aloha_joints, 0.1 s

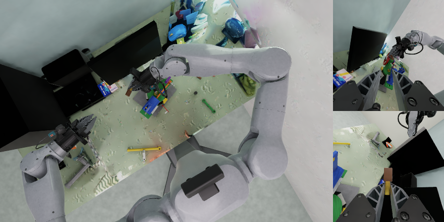R joints 2 -50 -18 -94 31 -13 29, 438 70 273, 10 83 -55, 69 34 64, 7. L joints -18 -5 38 -90 -90 19 -64, 397 249 324, 28 -91 -30, -73 -41 55, 22. Camera 247 5 1154, 4 -2 -100, -50 -87 0
[-0.321, -0.085, 0.657, -1.571, -1.579, 0.330, -1.113, 0.27, 0.036, -0.871, -0.313, -1.645, 0.540, -0.219, 0.508, 0.09]

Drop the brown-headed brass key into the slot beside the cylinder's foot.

[-0.231, 0.056, 0.567, -1.737, -1.512, 0.155, -1.038, 0.28, 0.036, -0.871, -0.313, -1.645, 0.540, -0.219, 0.508, 0.00]
